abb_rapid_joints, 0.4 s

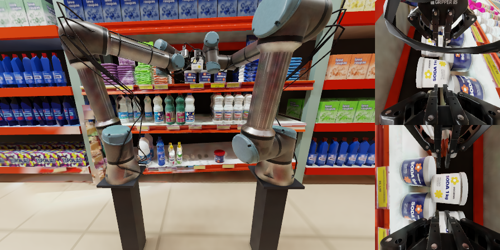R joints 113 -98 105 -174 -112 96, 534 -86 466, 98 1 -21, 21 -2 98, 16. L joints 41 -99 107 -177 -72 -99, 547 41 468, 84 -51 -19, -21 2 -98, 15. Camera -559 14 277, 97 4 -25, 4 -100 -2
T_ROB_R: MoveAbsJ [113.1,-98.0,105.1,-173.8,-112.3,96.3], vmax, fine, tool0;
T_ROB_R: g_MoveTo 15.8;
T_ROB_L: MoveAbsJ [40.9,-99.0,107.1,-176.6,-72.5,-99.0], vmax, fine, tool0;
T_ROB_L: g_MoveTo 14.9;

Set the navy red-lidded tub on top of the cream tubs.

T_ROB_R: MoveAbsJ [113.9,-100.7,111.1,-177.1,-112.5,96.4], vmax, fine, tool0;
T_ROB_R: g_MoveTo 15.1;
T_ROB_L: MoveAbsJ [36.7,-101.2,113.0,-180.4,-67.8,-99.6], vmax, fine, tool0;
T_ROB_L: g_MoveTo 15.5;
